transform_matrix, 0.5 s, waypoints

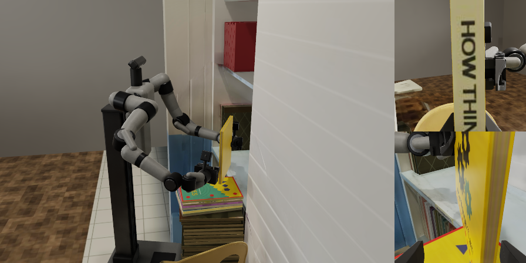R 421 -350 202, 30 95 -5, 95 -30 -5, 49. L 486 -146 237, -16 -95 27, -98 17 2, 15. Camera 523 -1743 883, -12 93 -34, 99 12 0
right matrix: 0.061 0.952 0.299 0.421 0.038 -0.302 0.953 -0.350 0.997 -0.047 -0.054 0.202; gripper: 0.049
left matrix: 0.069 -0.984 -0.162 0.486 0.265 0.175 -0.948 -0.146 0.962 0.023 0.273 0.237; gripper: 0.015

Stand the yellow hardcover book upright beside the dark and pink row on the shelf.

right matrix: 0.316 0.860 0.400 0.416 0.201 -0.473 0.858 -0.365 0.927 -0.191 -0.323 0.210; gripper: 0.038
left matrix: -0.088 -0.948 0.306 0.538 0.270 -0.318 -0.909 -0.141 0.959 0.002 0.284 0.241; gripper: 0.000
